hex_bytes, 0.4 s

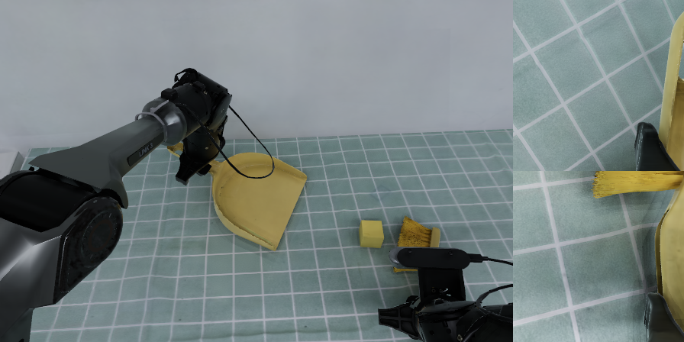R 233 551 211, 27 86 43, 96 -22 -17, 23. L -125 510 490, -17 93 34, 46 -23 86, 27. Camera 582, -3 74 67, 100 4 0

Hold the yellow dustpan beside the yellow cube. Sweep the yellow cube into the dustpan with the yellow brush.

8107B2805800800800FFF7EA7F083D8108A682EFFF
